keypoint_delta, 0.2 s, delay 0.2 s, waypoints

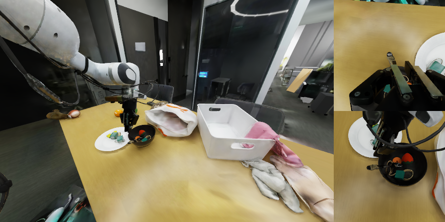R -217 329 421, -8 89 -46, -85 18 49, 19. Camera 471, -1 46 89, 100 2 0

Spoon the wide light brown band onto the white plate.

R513483423558534561449517601
